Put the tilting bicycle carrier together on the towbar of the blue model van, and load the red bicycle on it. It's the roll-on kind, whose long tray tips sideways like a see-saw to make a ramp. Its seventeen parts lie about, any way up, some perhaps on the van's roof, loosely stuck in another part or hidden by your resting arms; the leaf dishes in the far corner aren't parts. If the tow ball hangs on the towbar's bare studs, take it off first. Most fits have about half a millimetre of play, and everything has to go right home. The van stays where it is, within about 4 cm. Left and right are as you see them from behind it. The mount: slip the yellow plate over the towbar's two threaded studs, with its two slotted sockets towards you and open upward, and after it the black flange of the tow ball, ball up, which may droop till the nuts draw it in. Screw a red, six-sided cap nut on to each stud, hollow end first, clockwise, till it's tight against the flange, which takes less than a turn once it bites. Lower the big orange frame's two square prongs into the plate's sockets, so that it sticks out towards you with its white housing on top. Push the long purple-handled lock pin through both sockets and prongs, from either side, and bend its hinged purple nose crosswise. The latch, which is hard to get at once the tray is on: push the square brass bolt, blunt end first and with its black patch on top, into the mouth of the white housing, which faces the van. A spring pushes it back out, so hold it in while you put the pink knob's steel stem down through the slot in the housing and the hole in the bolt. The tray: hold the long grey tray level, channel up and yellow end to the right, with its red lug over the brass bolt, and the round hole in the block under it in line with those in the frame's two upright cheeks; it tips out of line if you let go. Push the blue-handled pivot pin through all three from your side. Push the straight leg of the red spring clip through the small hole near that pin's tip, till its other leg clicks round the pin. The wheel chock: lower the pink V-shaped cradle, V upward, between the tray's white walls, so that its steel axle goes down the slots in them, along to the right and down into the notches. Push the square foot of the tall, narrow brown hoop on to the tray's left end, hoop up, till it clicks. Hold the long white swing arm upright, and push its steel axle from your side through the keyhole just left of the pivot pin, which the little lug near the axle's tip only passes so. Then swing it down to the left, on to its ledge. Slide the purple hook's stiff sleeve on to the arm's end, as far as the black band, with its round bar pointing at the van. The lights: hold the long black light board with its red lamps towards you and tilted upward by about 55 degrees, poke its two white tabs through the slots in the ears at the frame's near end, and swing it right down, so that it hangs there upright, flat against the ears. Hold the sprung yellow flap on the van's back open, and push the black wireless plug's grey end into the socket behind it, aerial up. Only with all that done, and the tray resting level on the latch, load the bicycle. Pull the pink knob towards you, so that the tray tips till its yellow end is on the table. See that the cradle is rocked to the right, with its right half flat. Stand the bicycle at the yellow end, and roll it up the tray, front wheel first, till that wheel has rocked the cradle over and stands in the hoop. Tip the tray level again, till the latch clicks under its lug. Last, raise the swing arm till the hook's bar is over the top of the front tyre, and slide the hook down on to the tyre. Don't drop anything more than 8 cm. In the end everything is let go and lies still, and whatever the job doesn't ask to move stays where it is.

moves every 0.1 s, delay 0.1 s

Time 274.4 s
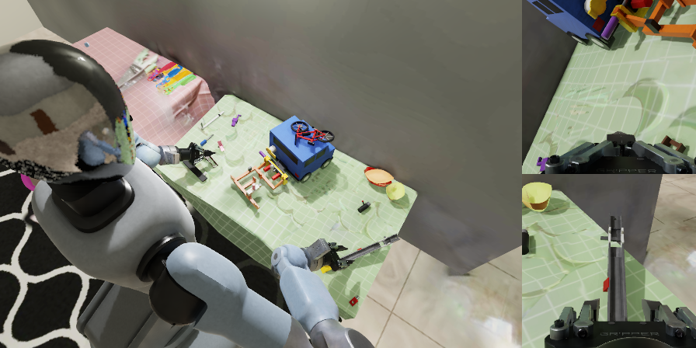C557 R581763339577559526536494407044e543668248 L452764451571553546496569427000e341654423

L490502504488487499500
L488502505489487499500
L488502505489486499500
L489502506488486499500
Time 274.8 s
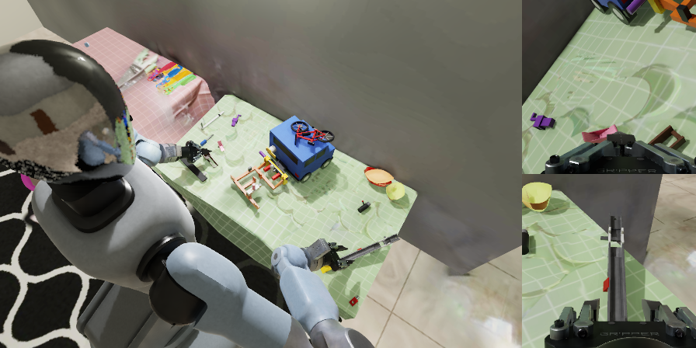C557 R581763339577559526536494407044e543668248 L447765454562560550513555417000e340653422

L490501506489486499500
L489501507489486499500
L490501506489487498500
L490500508490486498500
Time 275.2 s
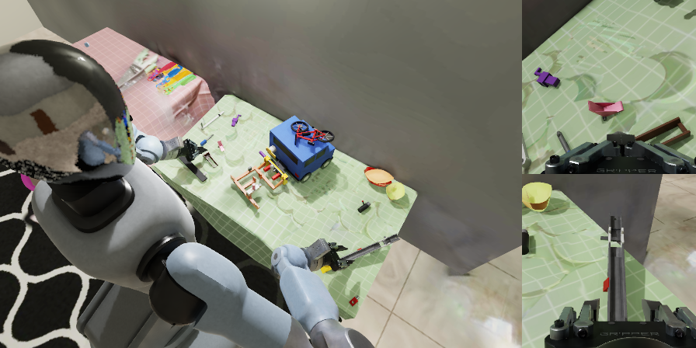C557 R581763339577559526536494407044e543668248 L442767457552568551532539414000e339652421

L490501507490486498500
L490500507489486498500
L489501508489486499500
L490500508490486498500
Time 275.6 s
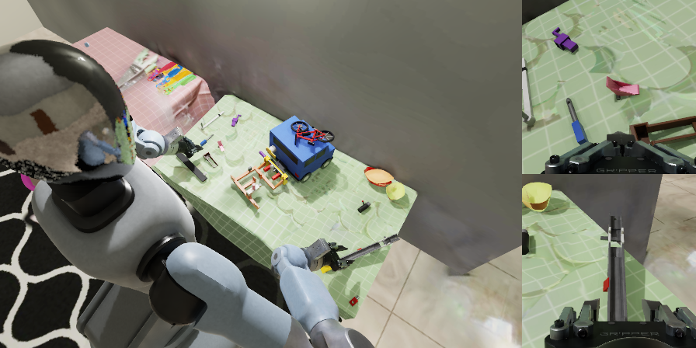C557 R581763339577559526536494407044e543668248 L437768459542576549552524418000e338650421

L490500508490486498500
L488501509490486498500
L494499507495492499500
L494500506496493499500
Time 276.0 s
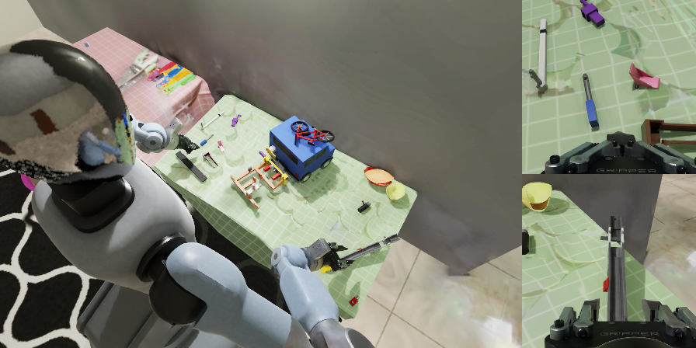C557 R581763339577559526536494407044e543668248 L434768462536581546566512426000e337649421

L492501505494491499500
L492500507494491499500
L496499506497495499500
L496500505498496499500
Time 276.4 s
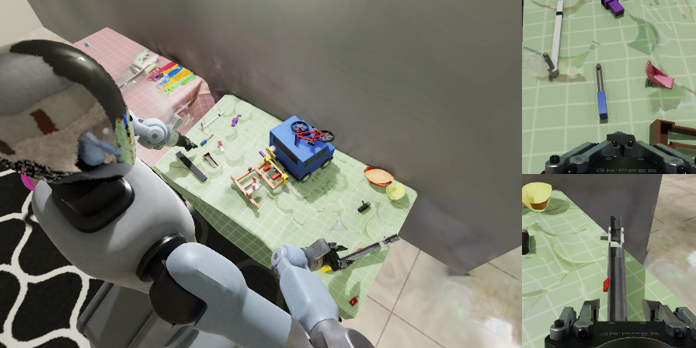C557 R581763339577559526536494407044e543668248 L431769463532584543574506433000e337649420

L495501503496494499500
L494500504496493499500
L494500505496493499500
L494500505496495500500
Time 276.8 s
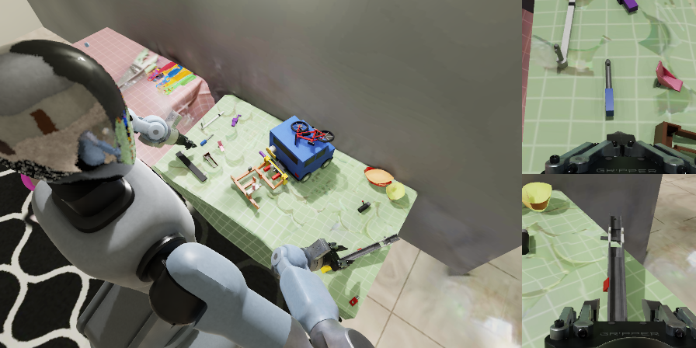C557 R581763339577559526536494407044e543668248 L429770463530587540580500440000e337648420

L497499504
L499499503
hold
hold
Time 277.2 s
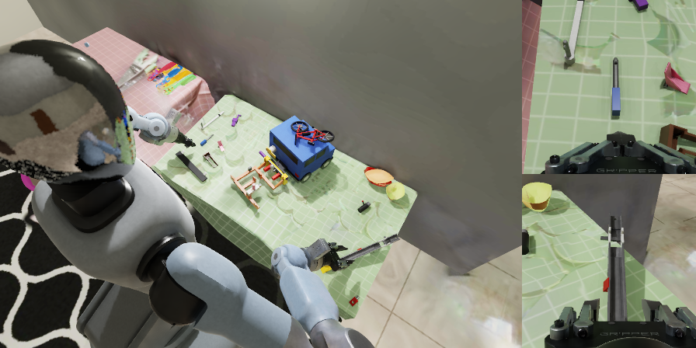C557 R581763339577559526536494407044e543668248 L429769464529587539581499442000e337649421

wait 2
L506504510500499500532
L512506518501499500532
L512504515501500499525
L508504512500500500508
L507506512
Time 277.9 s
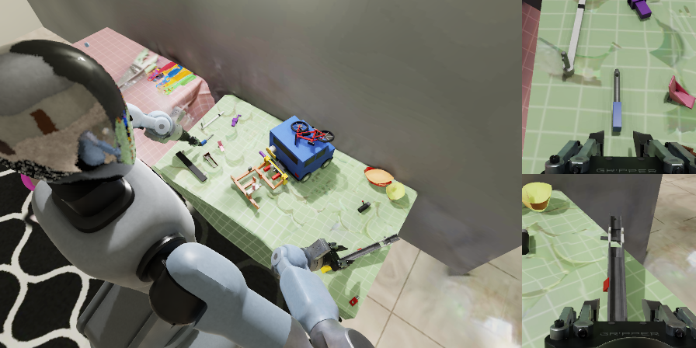C557 R581763339577559526536494407044e543668248 L432772470528587540582500442031e340651423

L509504509
L505505506
L504507504
L503507503
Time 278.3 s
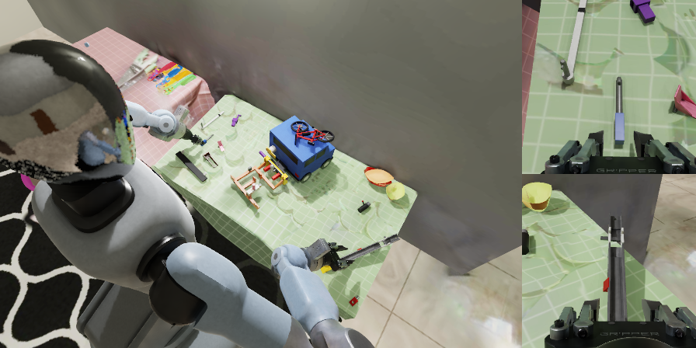C557 R581763339577559526536494407044e543668248 L434774473528587540582500443031e343654424

L502505501
L502505500
L502506500
L502507501
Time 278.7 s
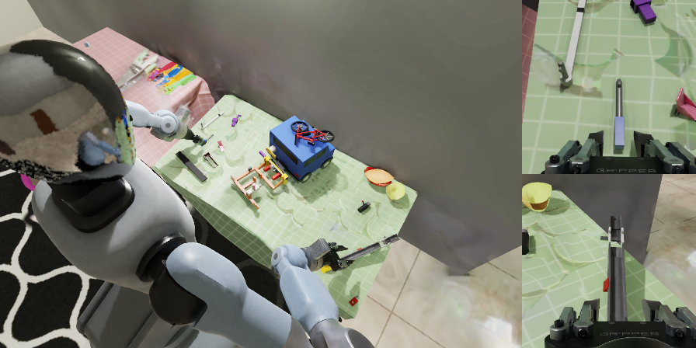C557 R581763339577559526536494407044e543668248 L435775474528587540582500443031e344655425

L502507501
L502505501
L501503500
L500502499
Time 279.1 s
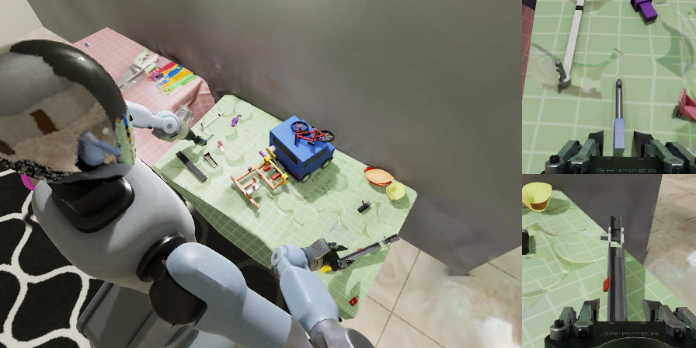C557 R581763339577559526536494407044e543668248 L435777475528587540582500443031e345656425

L500502498
L501502498
hold
hold
hold
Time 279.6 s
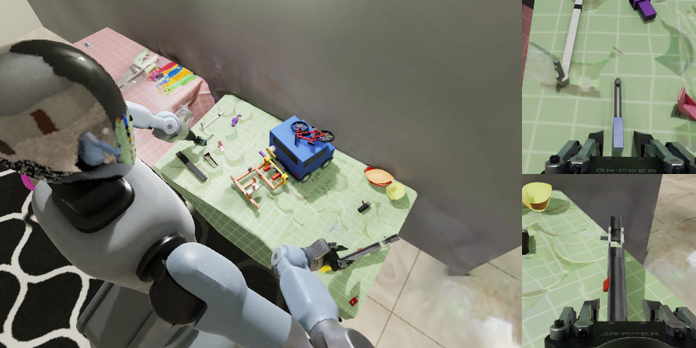C557 R581763339577559526536494407044e543668248 L436777474528587540582500442031e345656425

hold
L499500500500500500469
L500500500500500500469
L500500500500500500480
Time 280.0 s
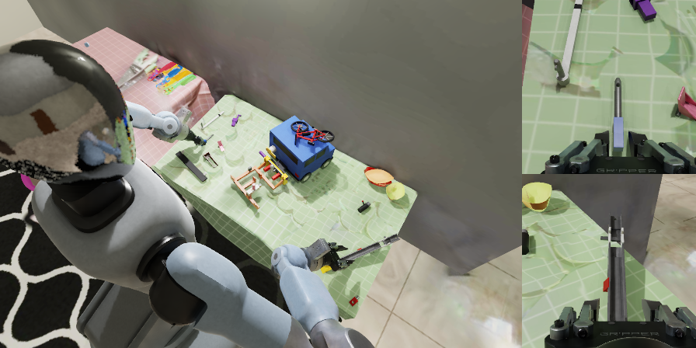C557 R581763339577559526536494407044e543668248 L436777474528587540582500442009e345656425

L500500500500500500492
L500500500500500500492
L500500500500500500492
L500500500
L500500500
L500500500
hold
R513503505
R526507510501500499500
R524503507
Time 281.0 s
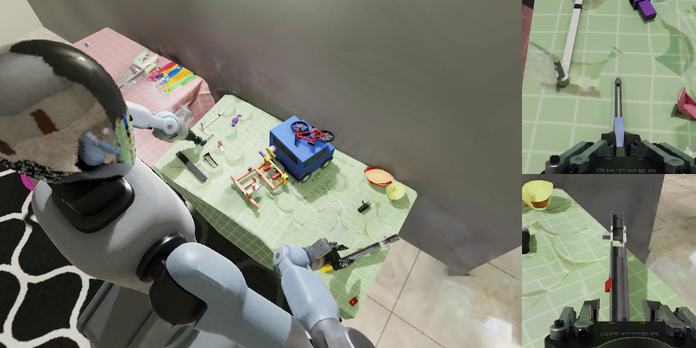C557 R586765342577558527536495407044e544669249 L436777474528587540582500442009e345656425

R520504504
R520505507
R522504506501500499500 L500500500
R514502503
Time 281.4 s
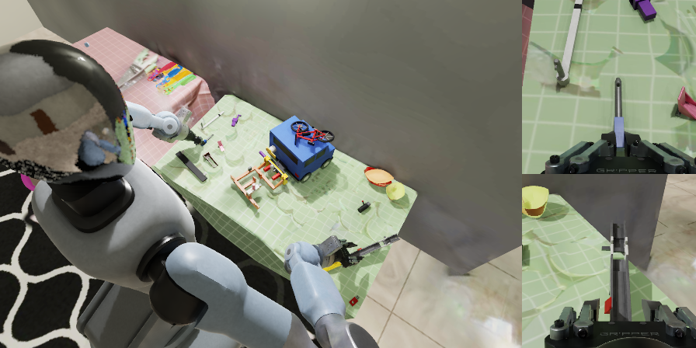C557 R593767344577558527537495407044e544670251 L436777474528587540582500442009e345656425

R510504501
R509504503
R510504502 L500500500
R506502501
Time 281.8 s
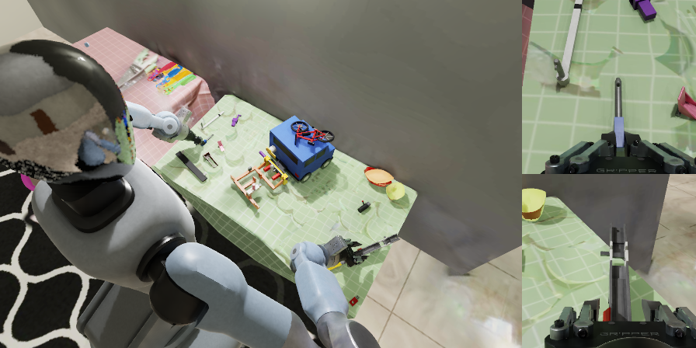C557 R596769345577557527536495407044e544670252 L436777474528587540582500442009e345656425

R505502501
R505503502
R506503502
R505503502
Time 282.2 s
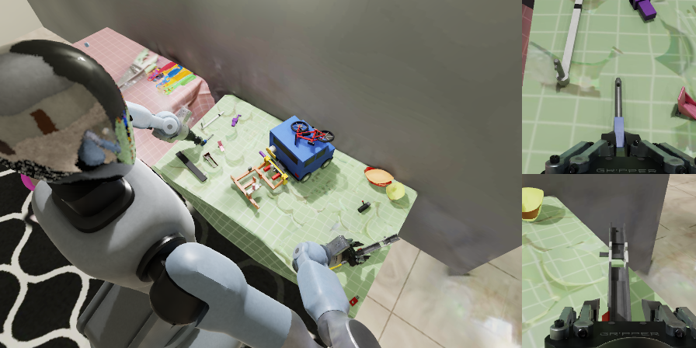C557 R598770346577557527536495407044e544671253 L436777474528587540582500442009e345656425

R506503501
R504502501
R503500500
hold
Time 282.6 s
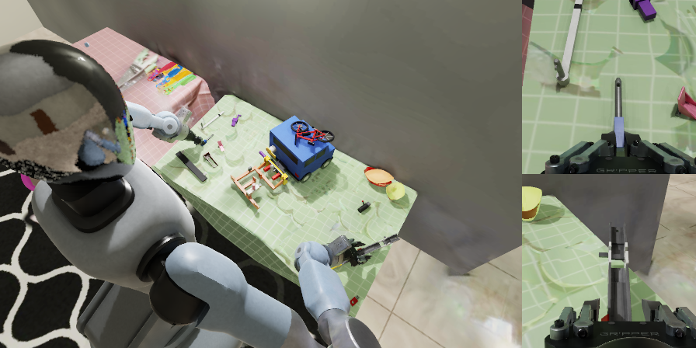C557 R599771346577557527536495407044e544672254 L436777474528587540582500442009e345656425

hold
hold
R501500500500500500460
R501500500500500500460
R500500500500500500467
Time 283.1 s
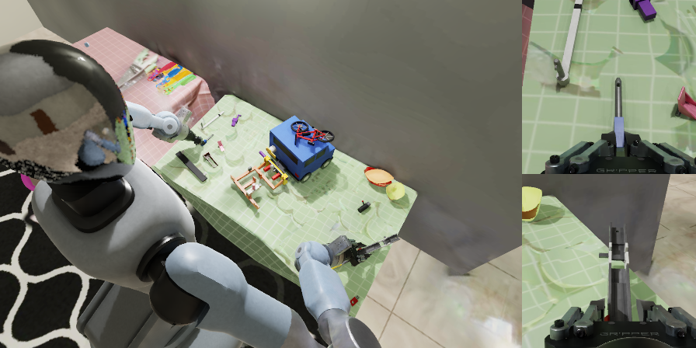C557 R600771346577557527536495407023e544672254 L436777474528587540582500442009e345656425

R500500500500500500477
R500500500500500500477
R500500500500500500477
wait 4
R500490500 L500490500
R500480500 L500480501
R486467502500492500490 L508468486501502499492
